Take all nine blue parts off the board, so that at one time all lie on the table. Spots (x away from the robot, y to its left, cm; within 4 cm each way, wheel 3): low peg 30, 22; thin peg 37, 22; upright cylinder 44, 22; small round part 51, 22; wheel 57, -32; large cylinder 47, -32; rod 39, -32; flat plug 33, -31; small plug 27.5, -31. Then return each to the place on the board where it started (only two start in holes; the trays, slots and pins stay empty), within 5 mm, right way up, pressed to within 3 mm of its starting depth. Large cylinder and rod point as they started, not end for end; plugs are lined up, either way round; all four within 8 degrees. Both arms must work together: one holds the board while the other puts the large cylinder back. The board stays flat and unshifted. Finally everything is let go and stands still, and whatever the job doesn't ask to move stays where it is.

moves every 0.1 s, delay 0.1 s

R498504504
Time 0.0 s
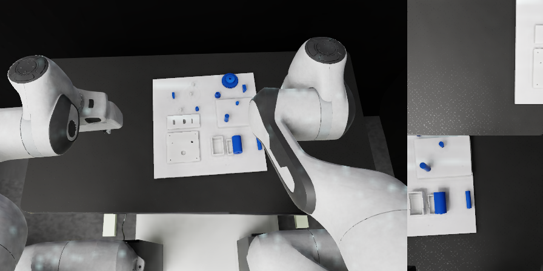C569 R549689332500600497600500502078e553602218 L422692325502600498600498508078e429602212

R497507509
R493515518500499500474
R489523526500499500474
R483535537499499500489
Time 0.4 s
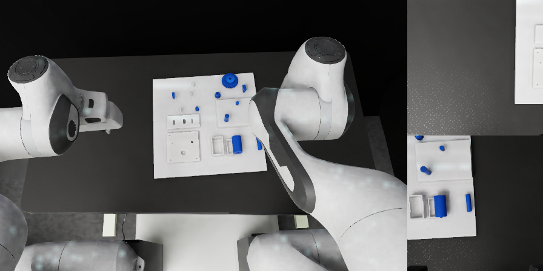C569 R549689333500600499600500503052e553602220 L422692325502600498600498508077e429602212

R479543546498499500510
R476549554497499500500
R474553560496500501500
R473555563496500501500
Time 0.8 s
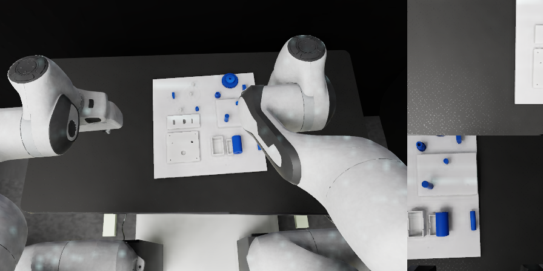C569 R544699344501600502600499505052e552598235 L422692325502600498600498508077e429602212

R473555564496500501500
R473555563497500501500
R474554562
R474554561
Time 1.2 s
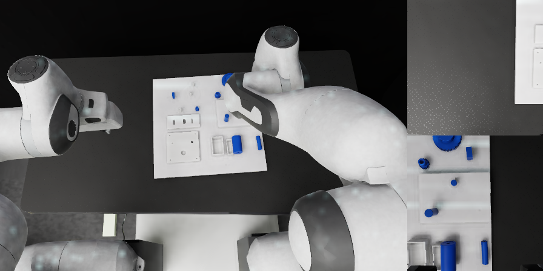C569 R535714362500600501600500506052e549598264 L422692325502600498600498508077e429602212

R475553561
R476554561499500500500
R476555561
R478555558500499499500
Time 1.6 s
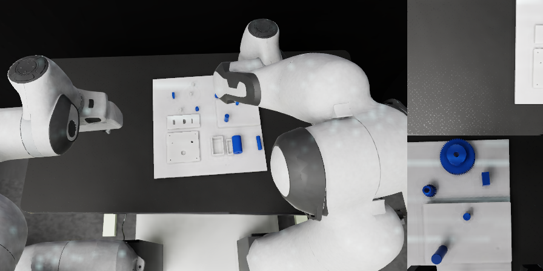C569 R528727377499600500600501506052e546605285 L422692325502600498600498508077e429602212

R479554554
R483550546
R486545539500499498500
R491536528
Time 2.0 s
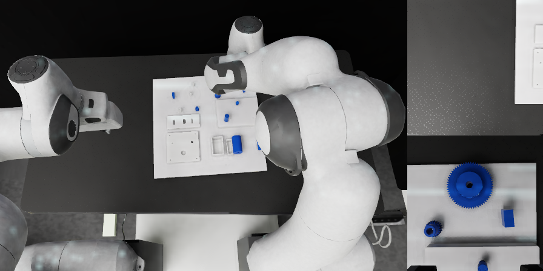C569 R522740390499600500600501507052e544614301 L422692325502600498600498508077e429602212

R495528520
R498519512
R500511508
R500507505
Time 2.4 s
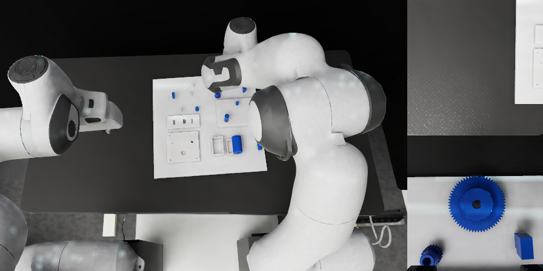C569 R520746393499600499600501507052e543620306 L422692325502600498600498508077e429602212

R500505504
R501506504
R501506503
R500506503
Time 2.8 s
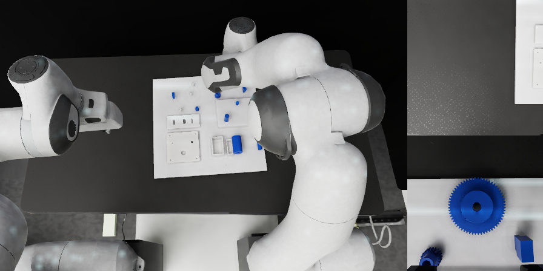C569 R520746394499600500600501507052e542620307 L422692325502600498600498508077e429602212

R500506503
R500505502
R500503502
hold
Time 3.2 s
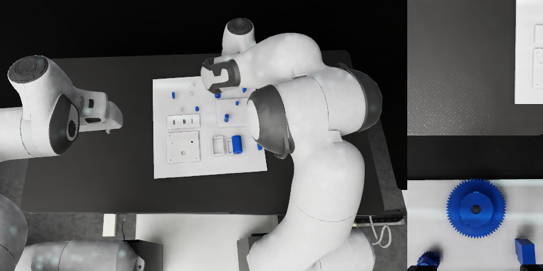C569 R520748394500600500600500507052e542621308 L422692325502600498600498508077e429602212

hold
R500498500
R500498499
R500498498
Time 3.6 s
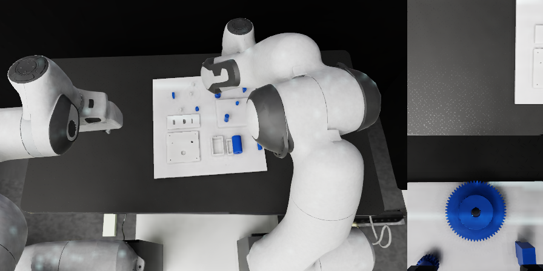C569 R520748395500600500600500507052e542622308 L422692325502600498600498508077e429602212

R500498498
R500498498
R500498498
R500499498
R500499498
R500499498
R500499498
R500499498
R500499498
R500499498
R500499507
R500499515
R499502528
R499506537
R500510537
R500521530
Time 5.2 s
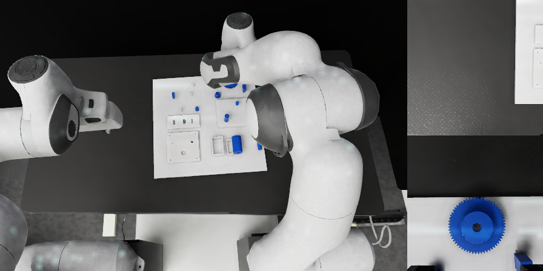C569 R520746401500600502600500507052e542624310 L422692325502600498600498508078e429602212

R501528521
R501530514
R501528511
R501522511
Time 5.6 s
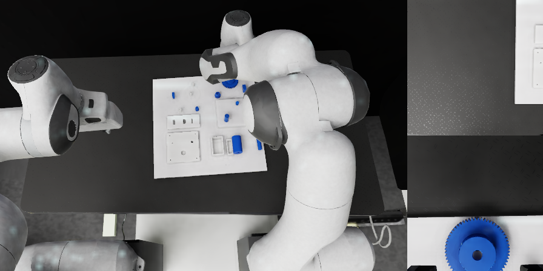C569 R519751404500600500600500507052e541628314 L422692325502600498600498508078e429602212

R501518511
R501516510
R501516510
R501517509
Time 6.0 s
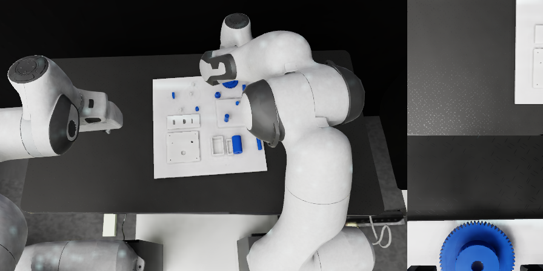C569 R520755405501600499600499507052e541631316 L422692325502600498600498508078e429602212

R500516509
R500513509
R500511509
R500508510
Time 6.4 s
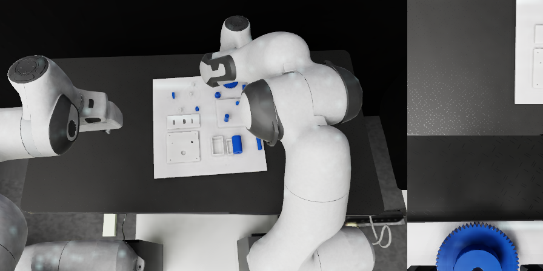C569 R520757404501600499600499507052e541632317 L422692325502600498600498508078e429602212

R500507509
R500507509
R501508509
R501507508
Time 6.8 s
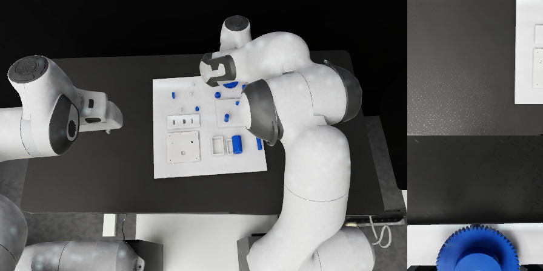C569 R519757405501600500600500507052e541633317 L422692325502600498600498508078e429602212

R501506506
R500504503
hold
hold
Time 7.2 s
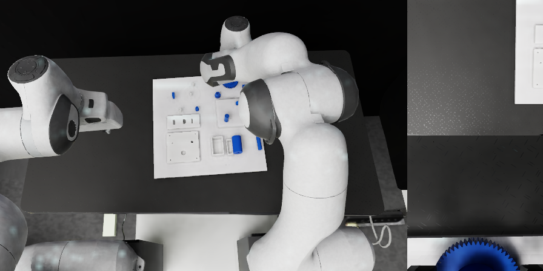C569 R520760407500600500600500507052e540635318 L422692325502600498600498508078e429602212

R500497499
R500497499
R500497498
R500498498
R500498498
R501498498
R501498498
R501498498
R500498498
R500498498
R500498498
R500498498
R500498498
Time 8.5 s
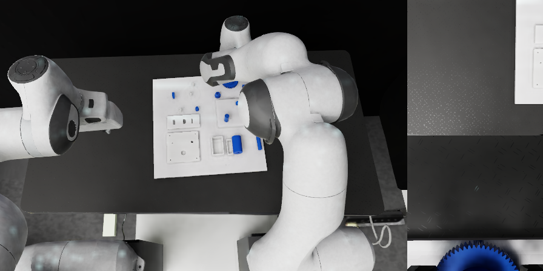C569 R520759408501600500600499508052e540635318 L422692325502600498600498508078e429602212

R500499497
R500499497
R500500497
R500502497
R500501498
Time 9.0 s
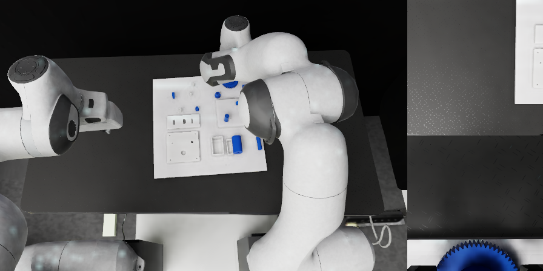C569 R520759407501600500600499508052e540635318 L422692325502600498600498508078e429602212

hold
hold
R500507500
R500508500
R500510500
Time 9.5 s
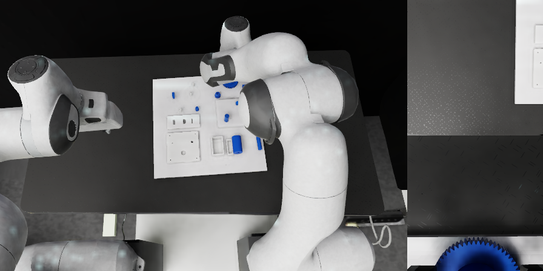C569 R520760406501600500600499508052e540635318 L422692325502600498600498508078e429602212

R500510501
R499511503
R499512504
R499513505
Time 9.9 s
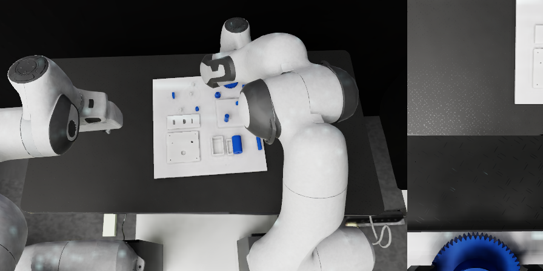C569 R520760406501600499600499508052e540635318 L422692325502600498600498508078e429602212

R499514505
R499515505
R499515506
R499515506
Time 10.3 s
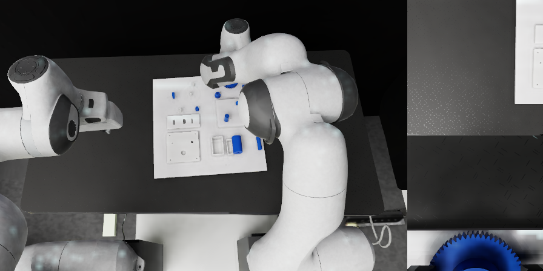C569 R520761405501600499600499508052e540635318 L422692325502600498600498508078e429602212

R499517506
R499517506
R499517506
R499518506
R499519506
R500500500500500500500
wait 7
R500500500500500500460
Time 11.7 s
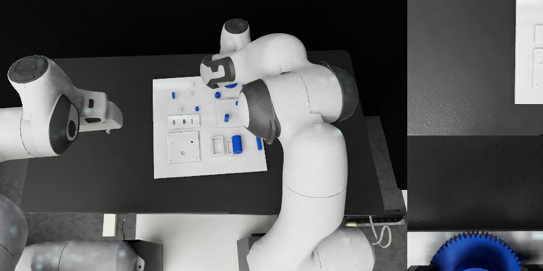C569 R520761405501600499600499508052e540635318 L422692325502600498600498508078e429602212

R500500500500500500460
R501501500500500500463
R502502499500500500468
R502502499500500500468
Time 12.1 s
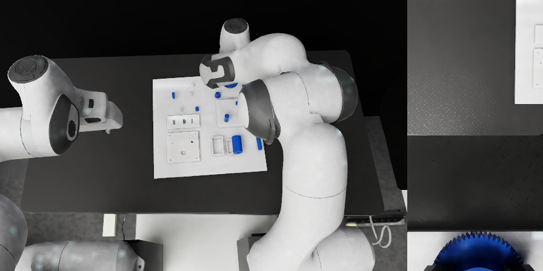C569 R519761406501600499600499508032e540635318 L422692325502600498600498508078e429602212

R502502499500500500468
R501496500 L504504502
R501490500 L509507505
R504478499 L519516511500500500460
R506466497 L528524515500500500460
R522458491 L541537522499499500469
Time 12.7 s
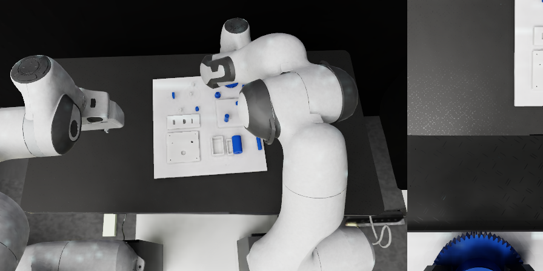C569 R521759406501600500600499508032e541633317 L425693327501600499600499507043e429601215

R536455484 L549546526499499500490
R552462477 L555553529498499500509
R562471472 L558556532
R565482470 L560555534497499499500
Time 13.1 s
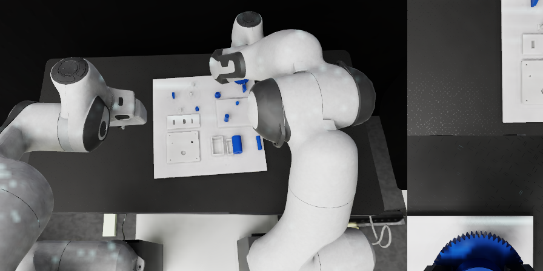C569 R532751404502600500600498508032e545627314 L436703333500600501600500507031e429598226

R564489471 L560554537497498498500
R558497474501501503490 L561554538497498498500
R552502477502501503490 L560554538497498498500
R537510484503501503490 L560555538498498499500
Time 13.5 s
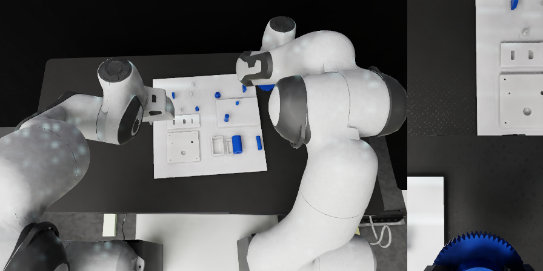C569 R556751395502600498600498508032e554622310 L455718344501600501600499507031e432597252

R524515489503500503490 L559555538
R509515496502500502490 L558555539
R499515502 L558556539
R494510507 L556554537
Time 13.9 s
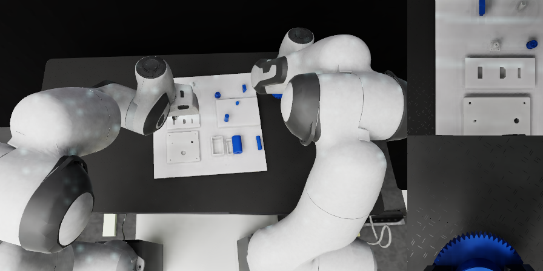C569 R564756391502600498600498508032e558622310 L471732354501600500600499508031e436603274

R494506509502500502490 L553553536
R494502510503500502490 L545547532
R494499510503501502490 L537542529500500502500
R494499510502501502490 L525532523
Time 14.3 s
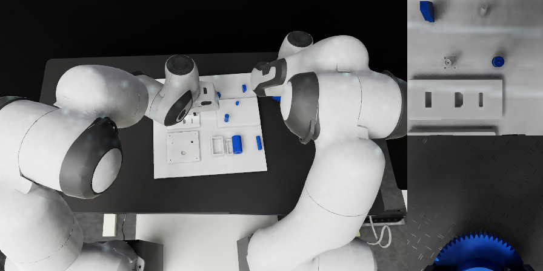C569 R564757390502600498600498508032e558623310 L484743361502600499600498508031e441611289

R494499509 L517525518
R495499509 L509516512
R496499508 L504510508
R498500507 L501506505
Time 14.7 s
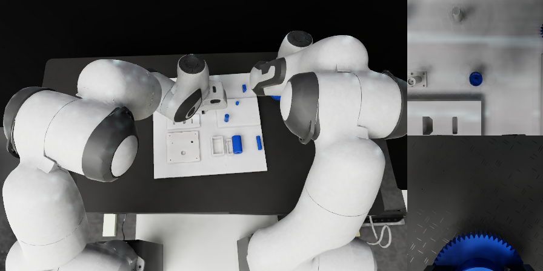C569 R563757391500600499600500508032e558623311 L490749365502600498600499508031e445617296

R500501504 L500505504
R501502502 L500505502
R501502500 L501504501
L501504501
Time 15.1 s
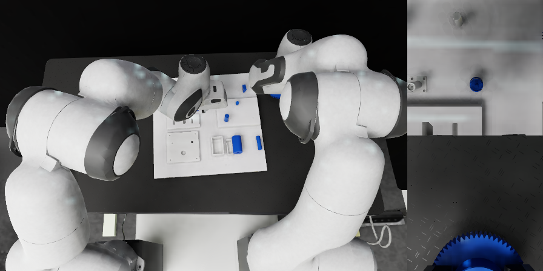C569 R562757393500600500600500507032e558624311 L490750366500600499600500508031e445618296

L501502501
hold
hold
hold
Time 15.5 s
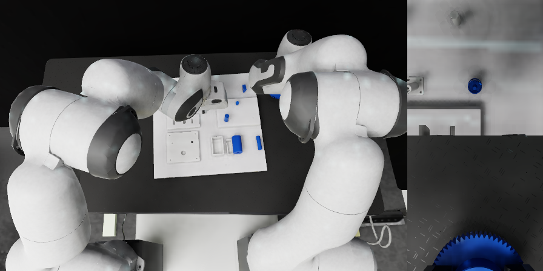C569 R562757393500600500600500507032e558624311 L490751367500600499600500508031e446619297

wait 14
R500502500 L499499506
R499505500501499499490 L499499513
R499508500 L498505522
R499511500 L498511527
R499511500 L498515523
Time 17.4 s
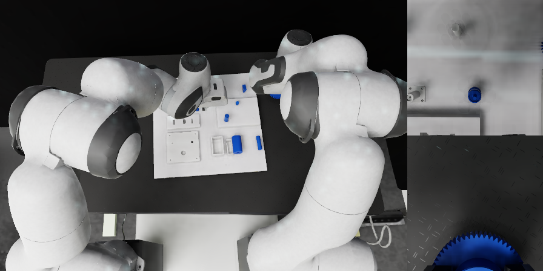C569 R562757393500600499600500508032e558624311 L490750370500600501600500509031e446619298

R499512500 L499522516
R500513500 L500525509498502500500
R500513501 L500524506498502500500
R500513501 L501522505
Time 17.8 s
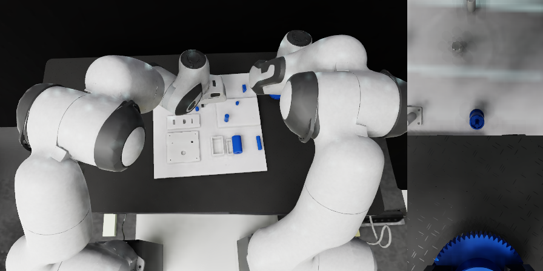C569 R562758392500600499600500508032e558625312 L489755373500600500600500510031e446623301

R500512502 L501518505
R500511502 L501516505
R500511503 L501515505
R500511503 L501515505
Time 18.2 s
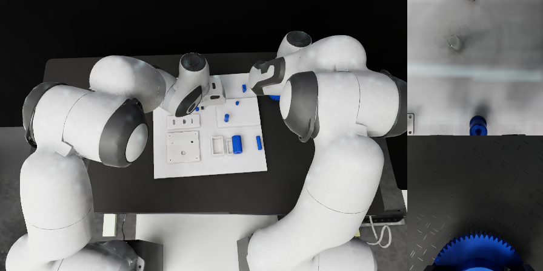C569 R562759392500600498600500508032e558625312 L489758373500600500600500510031e447625303

R500512503 L502515505
R500511503 L502512505
R500508502 L502510504
R500504502 L502507504
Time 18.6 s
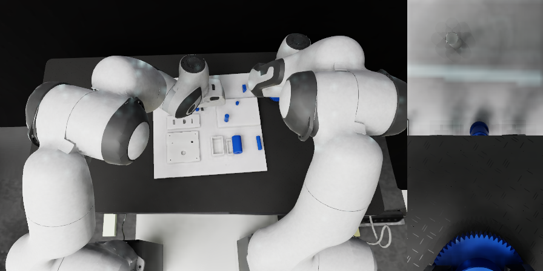C569 R562761392500600500600500508032e558626313 L489761374500600500600500510031e447627304

R500502503 L502506504
R500501503 L502506504
R501501502 L502506504
R502501502 L502506504
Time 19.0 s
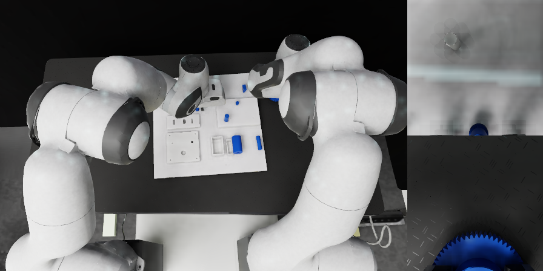C569 R561761392500600500600500508032e558627313 L489761374500600500600500510031e447628305

R503501501 L501505503
R503501500 L501503502
hold
hold
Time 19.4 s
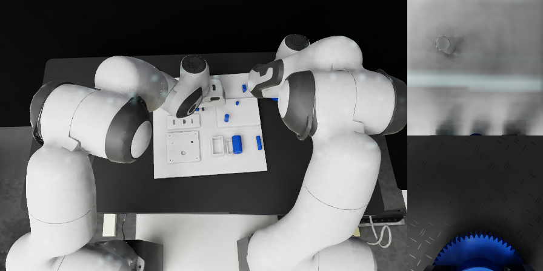C569 R562762393500600500600500509032e558627313 L489763375500600500600500508031e448629306

L500498499
L499498499
L499498499
L499498499
L499498499
L499498499
L499498499
L499498499
L500498498
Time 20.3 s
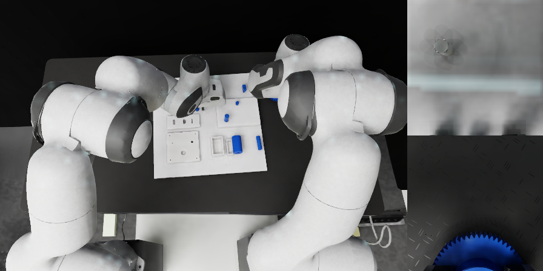C569 R562762393501600500600499508032e558627314 L489763375500600500600500508031e448629306

L500498498
L500498498
L500498498
L500498498
L500498498
R499500500500500500518 L500498498500500500469
R499500500500500500518 L500498498500500500469
R499500500500500500518 L499498498500500500483
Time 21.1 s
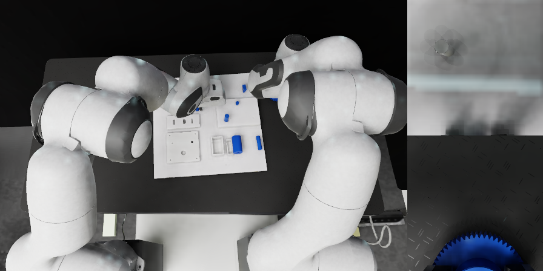C569 R562762393501600500600499508040e558627314 L489762375500600500600500508015e448629306

L499499498500500500487
L499500498500500500487
L499500498500500500487
hold
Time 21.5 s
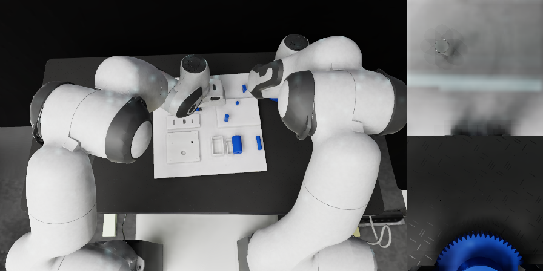C569 R562762393501600500600499508049e558627314 L489762375500600500600500508013e448629305

hold
R500494500 L500494500
R500488500 L500488501
R496477499 L497477498
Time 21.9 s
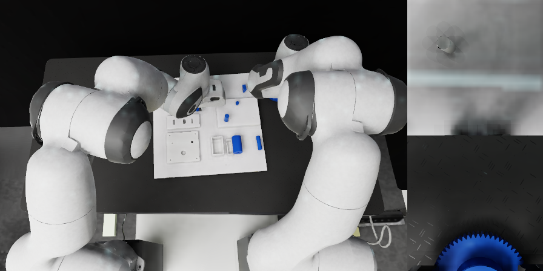C569 R562762393501600501600499508049e557626313 L489761375500600500600500508012e447627304

R492466498 L494468495
R473463494 L479466481
R455464489 L465467469
R438472483498500501480 L451475457
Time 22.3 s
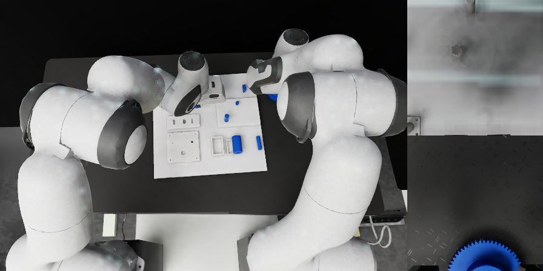C569 R557754395501600503600499508049e555624311 L486753373500600502600500508012e445621299

R428481479497500501480 L443482451
R426488477497500501492 L441489448
R429492477497500500510 L442493447
R432493478 L444495448
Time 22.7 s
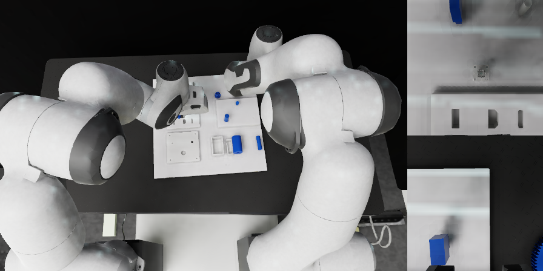C569 R534751392500600502600499508030e546620308 L469750358499600500600501508012e439612290

R434494480 L445496449
R434493481 L446495451
R434493482498501500500 L446495452
R434493483 L446496453
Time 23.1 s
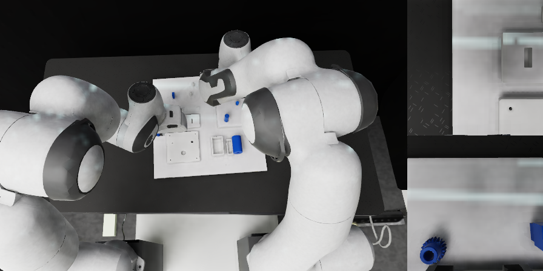C569 R513751388500600503600499507030e538620306 L453750342500600499600500508012e433606282

R433493486 L446497454
R433494488 L448502457
R433496491 L450505460
R436498493497500500500 L461512470
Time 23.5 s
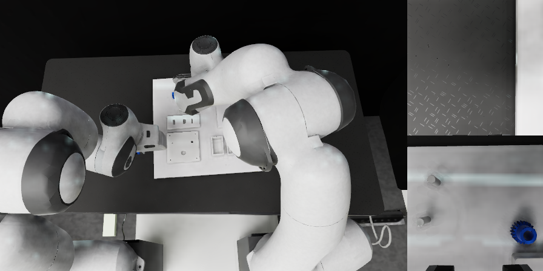C569 R494749383500600503600500507030e531620304 L440751329500600499600500508012e429603277

R438501494497500500500 L471518479
R447504496497501500500 L485519492
R455506498497501500500 L495521500
R468506500 L502519505
